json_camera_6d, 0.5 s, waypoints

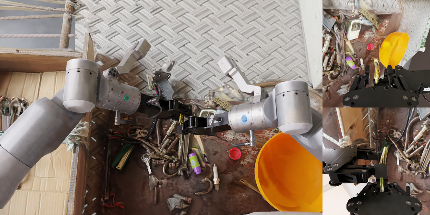R 49 51 834, -74 20 64, 67 24 70, 5. L 43 15 842, 75 22 63, 66 -21 -72, 33. Camera 988, 0 -31 -95
{"right": {"position": [0.049, 0.051, 0.834], "rotation": [0.016, -0.951, 0.309, 0.669, 0.239, 0.704], "gripper": 0.005}, "left": {"position": [0.043, 0.015, 0.842], "rotation": [0.024, -0.954, 0.299, 0.665, -0.208, -0.717], "gripper": 0.033}}

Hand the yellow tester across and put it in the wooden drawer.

{"right": {"position": [0.048, 0.051, 0.834], "rotation": [0.021, -0.949, 0.313, 0.673, 0.245, 0.698], "gripper": 0.000}, "left": {"position": [0.041, 0.019, 0.844], "rotation": [0.022, -0.954, 0.298, 0.667, -0.207, -0.715], "gripper": 0.000}}
